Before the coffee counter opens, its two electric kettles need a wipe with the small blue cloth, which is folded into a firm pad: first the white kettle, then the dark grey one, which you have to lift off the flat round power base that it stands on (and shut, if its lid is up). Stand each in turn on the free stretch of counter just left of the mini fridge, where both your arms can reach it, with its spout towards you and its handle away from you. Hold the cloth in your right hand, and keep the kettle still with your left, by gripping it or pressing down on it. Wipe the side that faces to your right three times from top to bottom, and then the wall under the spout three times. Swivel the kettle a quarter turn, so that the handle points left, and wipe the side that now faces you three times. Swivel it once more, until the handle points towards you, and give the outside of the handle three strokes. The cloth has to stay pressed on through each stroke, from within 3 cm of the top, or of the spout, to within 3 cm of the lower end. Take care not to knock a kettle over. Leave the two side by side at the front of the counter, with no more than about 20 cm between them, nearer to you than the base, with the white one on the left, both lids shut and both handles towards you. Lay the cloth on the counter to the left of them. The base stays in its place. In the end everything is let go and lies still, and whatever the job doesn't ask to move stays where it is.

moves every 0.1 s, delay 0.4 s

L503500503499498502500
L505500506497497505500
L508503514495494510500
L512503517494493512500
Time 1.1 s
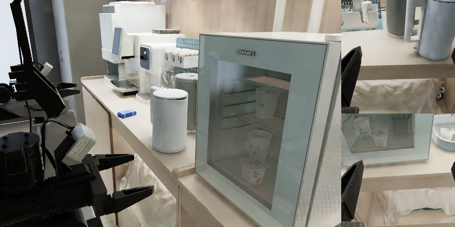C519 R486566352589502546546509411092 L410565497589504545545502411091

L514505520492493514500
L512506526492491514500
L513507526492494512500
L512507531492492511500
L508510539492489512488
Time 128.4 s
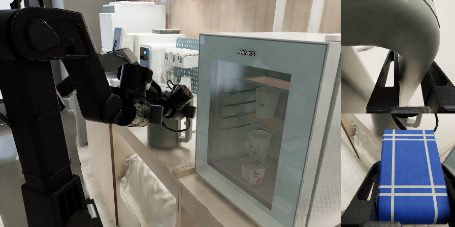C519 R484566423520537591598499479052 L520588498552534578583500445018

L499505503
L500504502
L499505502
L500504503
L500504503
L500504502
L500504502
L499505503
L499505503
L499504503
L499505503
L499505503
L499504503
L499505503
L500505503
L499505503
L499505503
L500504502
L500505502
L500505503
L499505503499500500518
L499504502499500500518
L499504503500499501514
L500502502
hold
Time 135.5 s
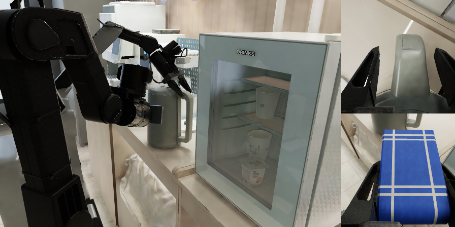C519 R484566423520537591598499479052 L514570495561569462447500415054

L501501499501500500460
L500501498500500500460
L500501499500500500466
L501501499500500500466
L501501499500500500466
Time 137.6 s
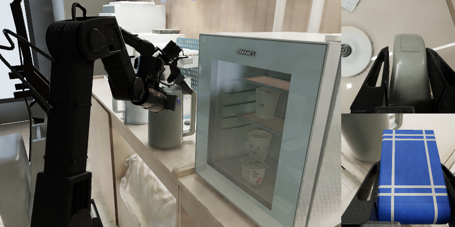C519 R498567453537541583591499460052 L518572514569570517524499403035

R509502529501505500490 L499500501500495500490
R506502521 L499504499500499501490
R502500510 L495517495498500506490
R500498504 L490528491497501509490
L491526492498501508490
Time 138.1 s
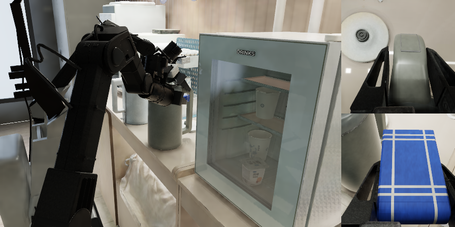C519 R506570472548541578585500448052 L516572520562570535550499414034

L492524492498501508490
L492524492498501508490
L492524492498501508490
L492524492498501508490
L492525492498501508490
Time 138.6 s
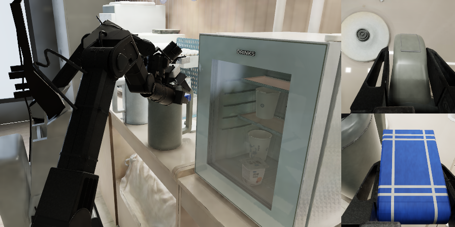C519 R507570475549541577585500447052 L515572520561570536551499414034

L492525492498501508490
L492524492498501508490
R485501517 L492524492498501508490
R470501535 L492524492498501508490
R472506529 L492525492498501508490
R487513512 L492524492498501508490
R491525507500496500490 L492524491497501508490
R490536506500496500490 L492524491497501508490
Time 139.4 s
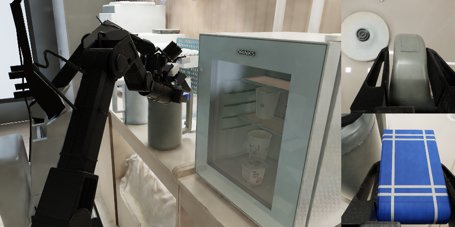C519 R504569479550541576584500445052 L515572520561571536551499414034

R488545505498496501490 L493524491498501508490
R487549504497495502490 L493524491498502508490
R488545504499496501490 L493524491498502508490
R488541504500496501490 L493524490498502508490
R487542504499495501490 L493524490497501507490
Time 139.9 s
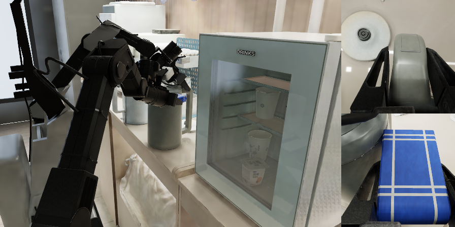C519 R503576482554539575581500441052 L515572520561571536552499414034

R488541504499495501490 L493524490497501507490
R488541504500496500490 L493524490498502508490
R488541504501495500490 L493524490498502508490
R487542503502495499490 L493524490497502508490
R488542503503495498490 L493524490497502507490
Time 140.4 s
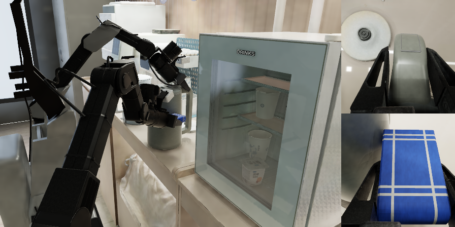C519 R503594482554540574581499442052 L515572520561571536552499414034

R487543503503496498490 L494524490498502507490
R487543503503496498490 L494524490498502508490
R488531503502495498490 L494525490497502508490
R488520503501495499490 L494524490497502507490
R501501496501496500490 L494524490498502507490
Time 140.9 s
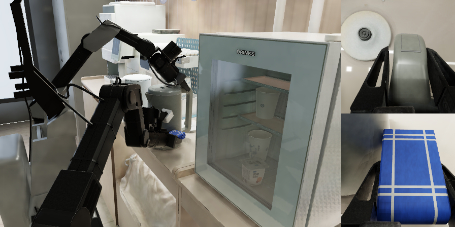C519 R503612482555536576581500442052 L515572520561571536552499414034

R514486490502497500490 L494524490498502507490
R514459490499498502490 L494524489497502507490
R512437493496501503490 L494525489497502508490
R505416499497501502490 L494524490498502508490
R502408502500500501490 L494524490498502507490
